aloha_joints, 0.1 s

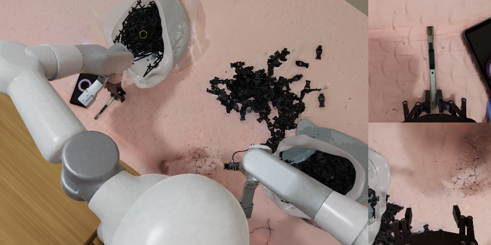R joints 94 27 -118 -116 -25 -30 60, 262 -54 160, 0 0 -100, -58 81 0, 70. L joints -62 75 111 -84 73 -57 -14, 179 471 18, -29 -1 -96, -3 100 0, 11. Camera 110 56 1194, 14 12 -98, 66 -75 0
[-1.076, 1.303, 1.940, -1.474, 1.274, -0.987, -0.244, 0.16, 1.636, 0.471, -2.067, -2.024, -0.435, -0.529, 1.046, 0.99]

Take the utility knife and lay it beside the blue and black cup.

[-1.069, 1.298, 1.945, -1.471, 1.283, -0.978, -0.245, 0.35, 1.649, 0.464, -2.082, -2.025, -0.433, -0.521, 1.031, 1.00]
